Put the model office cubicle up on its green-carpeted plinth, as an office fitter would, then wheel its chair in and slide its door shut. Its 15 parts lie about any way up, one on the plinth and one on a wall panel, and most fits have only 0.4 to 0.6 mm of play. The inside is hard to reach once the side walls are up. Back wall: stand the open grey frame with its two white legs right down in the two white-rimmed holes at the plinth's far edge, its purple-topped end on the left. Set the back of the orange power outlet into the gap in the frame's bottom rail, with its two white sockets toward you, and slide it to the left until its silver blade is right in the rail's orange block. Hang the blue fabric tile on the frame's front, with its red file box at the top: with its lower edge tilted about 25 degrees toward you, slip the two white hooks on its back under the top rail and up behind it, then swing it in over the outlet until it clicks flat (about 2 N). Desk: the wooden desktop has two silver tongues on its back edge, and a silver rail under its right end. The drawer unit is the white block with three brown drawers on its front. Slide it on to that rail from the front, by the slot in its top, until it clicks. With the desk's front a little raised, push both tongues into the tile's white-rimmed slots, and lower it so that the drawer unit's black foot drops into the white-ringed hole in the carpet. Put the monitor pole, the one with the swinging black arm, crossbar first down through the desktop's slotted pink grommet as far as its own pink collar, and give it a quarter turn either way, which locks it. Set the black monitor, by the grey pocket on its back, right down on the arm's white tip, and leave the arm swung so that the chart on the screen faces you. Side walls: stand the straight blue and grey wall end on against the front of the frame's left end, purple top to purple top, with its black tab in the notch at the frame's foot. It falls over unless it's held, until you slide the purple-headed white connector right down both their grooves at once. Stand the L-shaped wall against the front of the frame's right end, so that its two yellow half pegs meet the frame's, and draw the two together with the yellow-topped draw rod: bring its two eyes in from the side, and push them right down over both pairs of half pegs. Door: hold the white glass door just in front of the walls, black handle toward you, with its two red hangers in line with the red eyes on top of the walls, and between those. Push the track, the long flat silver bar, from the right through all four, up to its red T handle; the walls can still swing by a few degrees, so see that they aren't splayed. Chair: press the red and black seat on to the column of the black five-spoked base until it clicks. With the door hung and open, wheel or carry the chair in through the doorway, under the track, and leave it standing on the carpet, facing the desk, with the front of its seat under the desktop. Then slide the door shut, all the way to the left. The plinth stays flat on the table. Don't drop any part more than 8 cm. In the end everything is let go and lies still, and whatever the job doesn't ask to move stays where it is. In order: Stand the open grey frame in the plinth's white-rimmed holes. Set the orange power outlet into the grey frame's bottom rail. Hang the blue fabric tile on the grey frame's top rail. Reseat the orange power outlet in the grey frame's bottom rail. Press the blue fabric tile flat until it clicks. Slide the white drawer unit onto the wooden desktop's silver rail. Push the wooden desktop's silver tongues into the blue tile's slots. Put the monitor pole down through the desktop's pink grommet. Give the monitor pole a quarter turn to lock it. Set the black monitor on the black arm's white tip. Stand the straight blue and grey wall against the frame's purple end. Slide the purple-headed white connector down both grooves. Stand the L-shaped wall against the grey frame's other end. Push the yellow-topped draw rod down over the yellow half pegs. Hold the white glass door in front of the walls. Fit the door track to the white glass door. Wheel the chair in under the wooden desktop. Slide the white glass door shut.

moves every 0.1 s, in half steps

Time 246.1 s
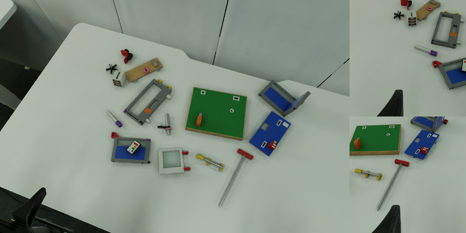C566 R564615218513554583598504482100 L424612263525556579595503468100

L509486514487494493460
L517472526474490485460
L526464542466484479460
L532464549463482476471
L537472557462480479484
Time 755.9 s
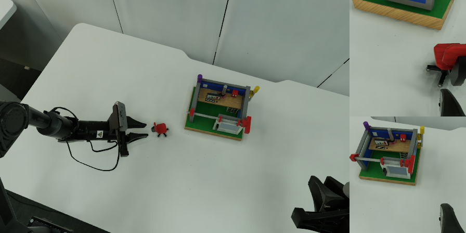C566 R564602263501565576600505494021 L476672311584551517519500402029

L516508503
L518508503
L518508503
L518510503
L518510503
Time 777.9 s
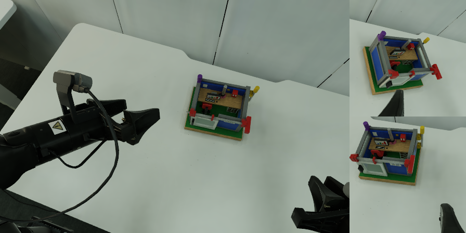C566 R564602263501565576600505494021 L482595295570548552571447454099

L443486478499500511500
L454492481497498511500
L459498484497498511500
L460498485497496511500
L465496488501496508500
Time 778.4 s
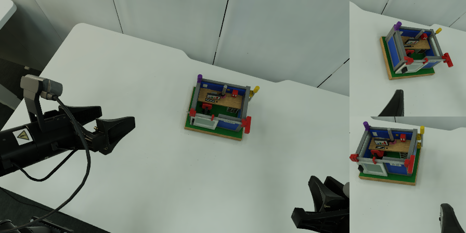C566 R564602263501565576600505494021 L472594291566554552575451456099

L472494492500496506500
L477494495
L482496495499498504500
L484496495
L484496495501500504500
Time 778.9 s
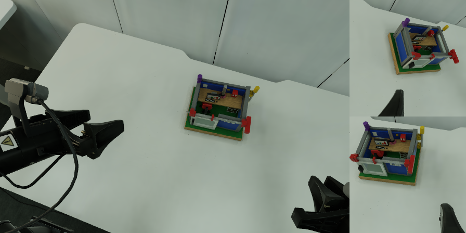C566 R564602263501565576600505494021 L467594289563557553578452459099

L484496497502500506500
L489496497
L496496499
L498494501
L501492502
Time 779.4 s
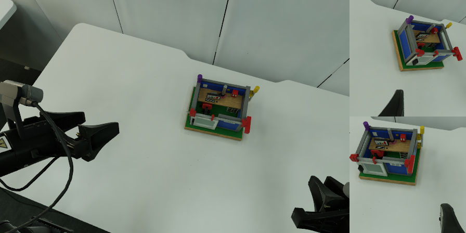C566 R564602263501565576600505494021 L465594288562558553579453459099

L501492504
L501494504
L501494504
L501496502
hold
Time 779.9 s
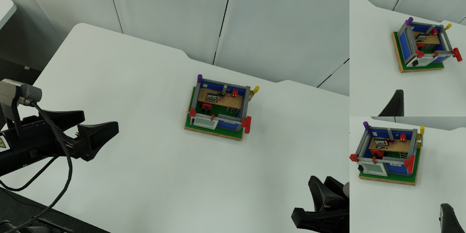C566 R564602263501565576600505494021 L465593288562557553578454458099

hold
hold
hold
R500500500500500500540
R500500500500500500540
R500500500500500500540
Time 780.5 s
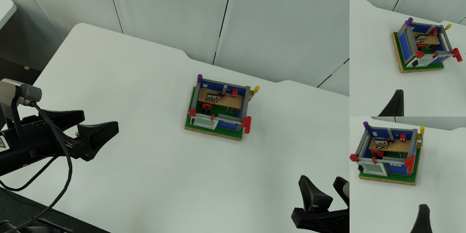C566 R564602263501565576600505494062 L465593288562557553578454458099

R500500500500500500540
R500500500500500500530
R500500500500500500513
hold
hold
